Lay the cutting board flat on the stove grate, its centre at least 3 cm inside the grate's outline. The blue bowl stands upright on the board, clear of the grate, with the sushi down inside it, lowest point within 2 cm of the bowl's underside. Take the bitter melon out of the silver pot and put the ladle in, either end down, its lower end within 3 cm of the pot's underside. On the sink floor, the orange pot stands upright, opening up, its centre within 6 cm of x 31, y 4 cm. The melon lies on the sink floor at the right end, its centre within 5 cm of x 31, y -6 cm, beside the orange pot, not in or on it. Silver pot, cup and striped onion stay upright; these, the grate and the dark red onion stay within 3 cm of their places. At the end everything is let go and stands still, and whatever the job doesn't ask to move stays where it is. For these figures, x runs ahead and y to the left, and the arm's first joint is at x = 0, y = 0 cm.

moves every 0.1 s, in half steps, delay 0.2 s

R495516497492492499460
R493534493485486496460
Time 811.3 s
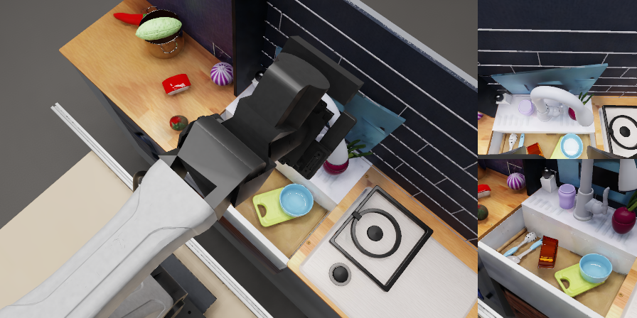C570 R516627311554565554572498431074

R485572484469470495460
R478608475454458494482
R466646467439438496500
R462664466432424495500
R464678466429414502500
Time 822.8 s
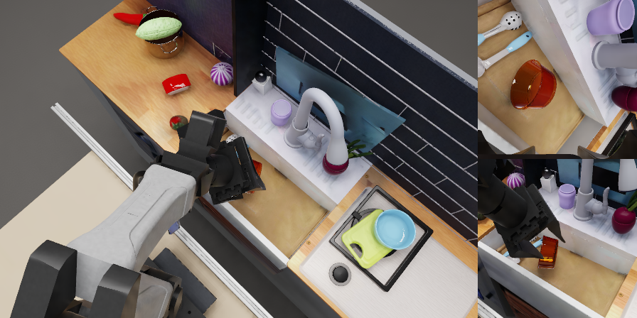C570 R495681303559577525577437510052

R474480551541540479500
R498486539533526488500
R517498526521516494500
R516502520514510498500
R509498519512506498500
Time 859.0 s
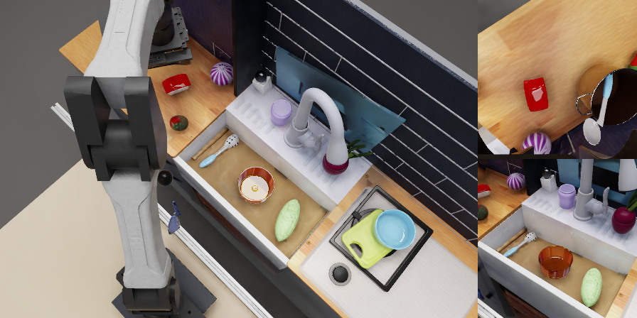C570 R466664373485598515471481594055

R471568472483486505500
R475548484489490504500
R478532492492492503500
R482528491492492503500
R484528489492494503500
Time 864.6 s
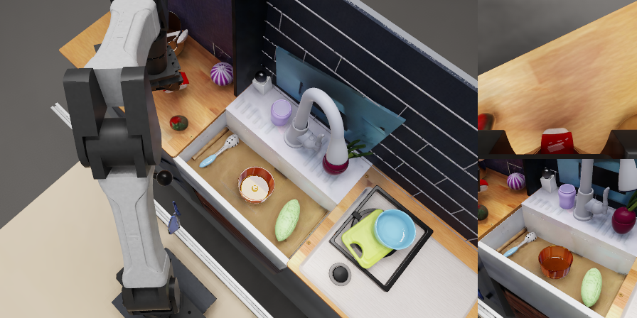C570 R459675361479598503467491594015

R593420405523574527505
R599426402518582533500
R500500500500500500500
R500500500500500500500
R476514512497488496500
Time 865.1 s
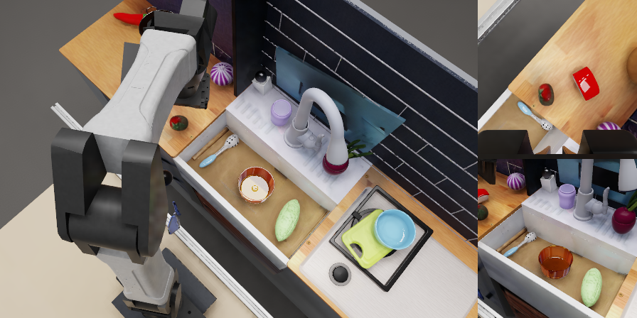C570 R478660341472594521511481598014

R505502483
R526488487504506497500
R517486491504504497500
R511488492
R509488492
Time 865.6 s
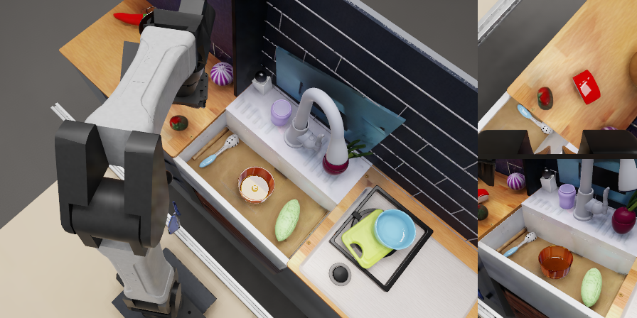C570 R473664344471594517504484599014

R509490492
R507492495
R506498497
R504502499
R502504500
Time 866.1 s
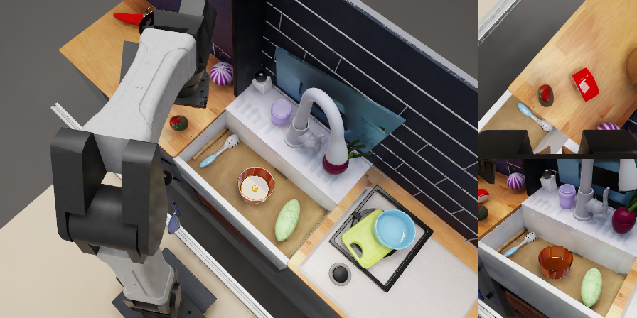C570 R474662343472594518505482598014

hold
hold
hold
hold
R494500515501492496540
R489500530501482494540
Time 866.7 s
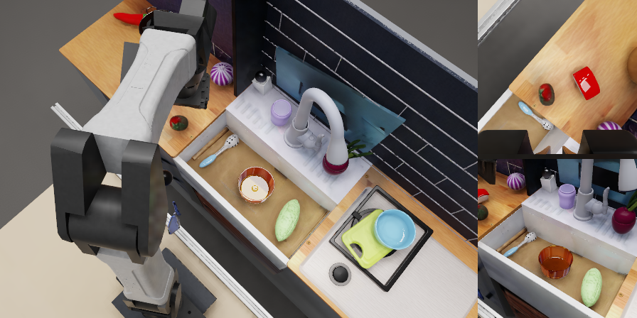C570 R474662343472594518505482598014

R477502559500466486527
R468506585499452480505
R455520593496444476500
R453532583494442477500
R462544553491454481500
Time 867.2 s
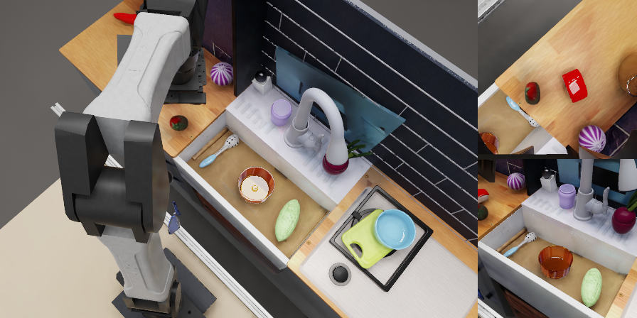C570 R471662354477596516486481597055

R472552529489466486500
R479556510488480492500
R480556503491486495500
R483540505493490497500
R485530507498492498500
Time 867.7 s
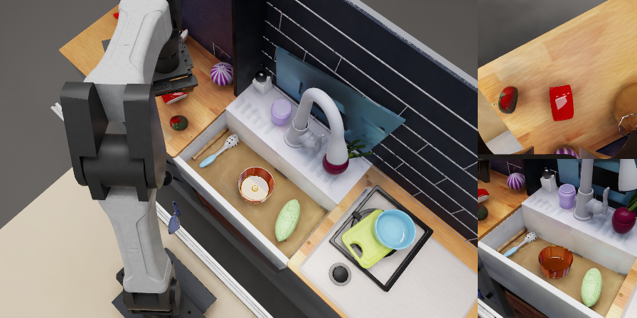C570 R466670361483598507466488593055

R487522506498494500500
R487520506
R489520504
R489520504
R490518504
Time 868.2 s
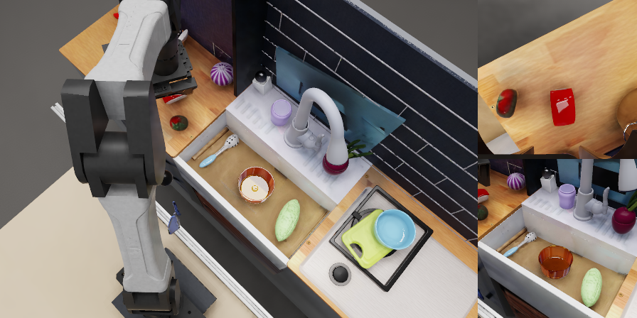C570 R465672361483598506465488593055

R492512503
R496504503
hold
R500496502
R500496502
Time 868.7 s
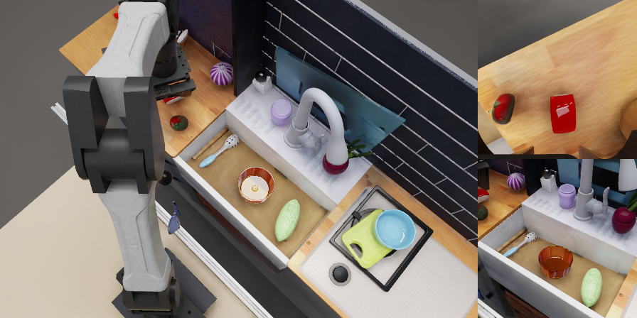C570 R464674361483598504463489592055

R500496502
hold
R500496502
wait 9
R489508504500498500500
R477518508498496500500
R467534508496494501500
R461552507494494501500
R470560501492498501500
R479562495492500501500
R489552494494502501500
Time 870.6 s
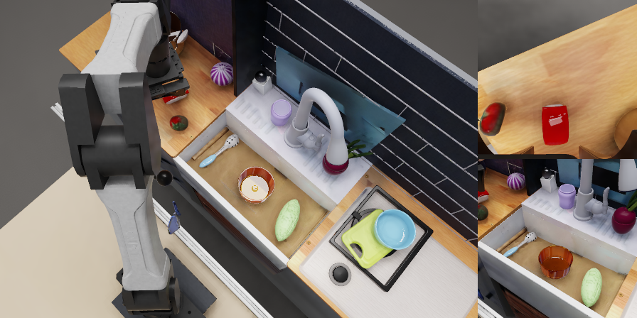C570 R458679364483598503459490591055

R492544489494504501500
R494534487494504501500
R494530487494502501500
R495526485494502501500
R495524485492502501500
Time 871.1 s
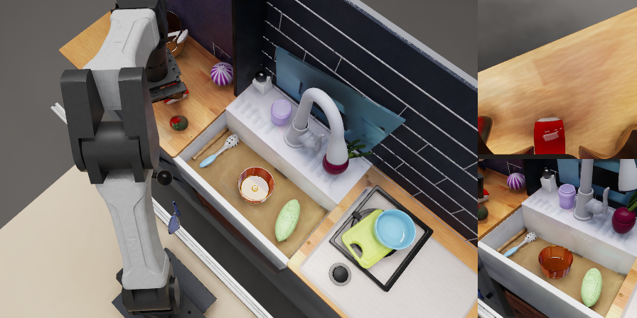C570 R458682365483598504459489591055

R495524483492502499500
R495522483492502499500
R497520484492502501500
R500516488494502501500
R501508494
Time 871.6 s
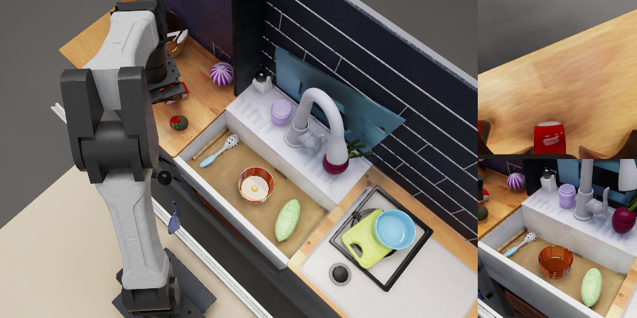C570 R457685363483598501459492591055

hold
hold
hold
R500498500500500500461
R502498500500500500461
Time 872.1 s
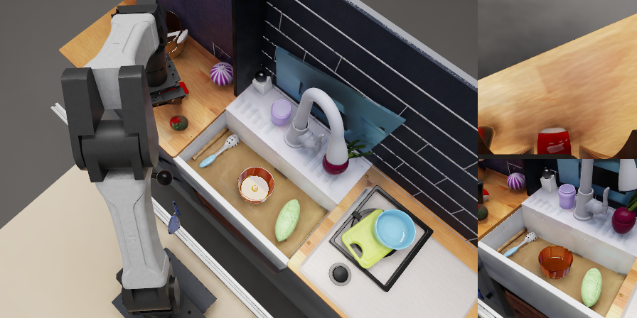C570 R457686362483598500460492591055

R502498500500500500475
R502498500500500500483
R500498500500500500484
R500498500500500500484
hold
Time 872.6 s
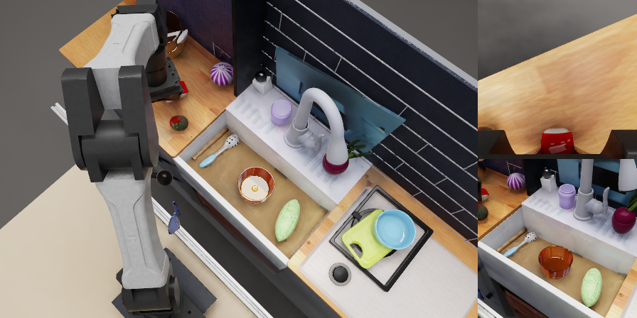C570 R457686362482598500460492591033

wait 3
R500480498
R502460498
R505434493502506502490
R509408494507512503490
R526388475512530508490
R544374458514548512490
R574382425515570518490
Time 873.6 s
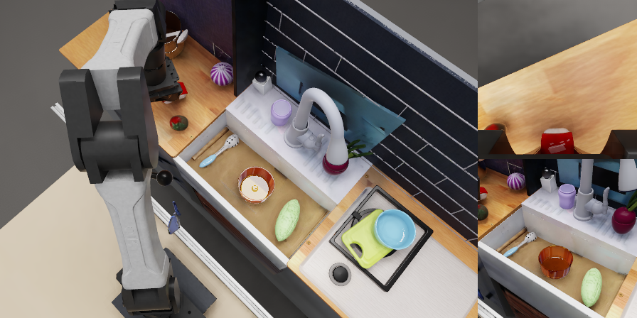C570 R458677359481598500466493594033

R591402393514584522490
R601430377509594529490
R602442385510596535490
R605450403511596543490
R606456407510594547490
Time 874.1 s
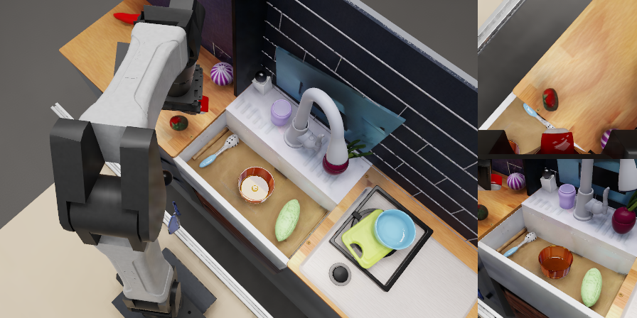C570 R476662337473595516517489598033

R606462405513590551490
R600466396513586553490
R595470389517578550490
R593470389520572545490
R593472391522562537490
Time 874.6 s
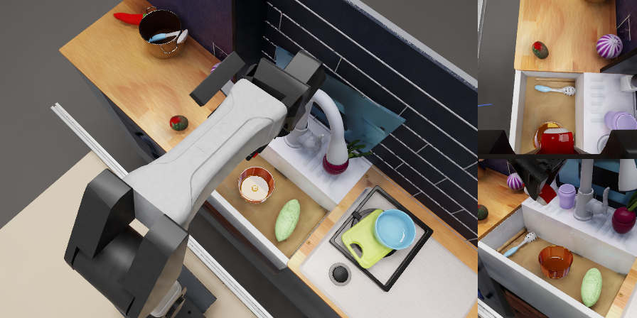C570 R505657312466582545580500560033

R596472395525552528490
R613476410518538513490
R629478421512528500490
R644480441497514482490
R652482452485504470490
